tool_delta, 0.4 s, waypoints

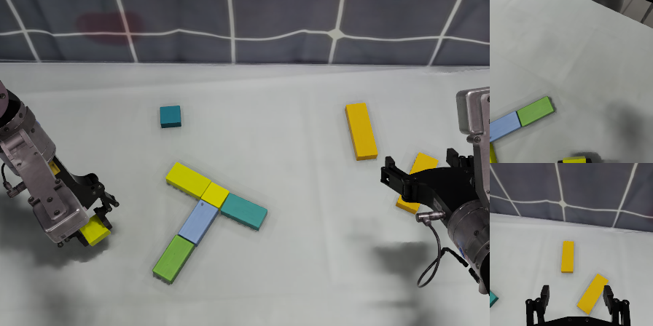R 214 693 345, -13 60 79, 99 2 15, 71. L -201 792 300, 33 90 -28, -79 10 -60, 29. Camera 852, 0 90 45, 100 0 0

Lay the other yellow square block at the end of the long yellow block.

L468413491523495477487
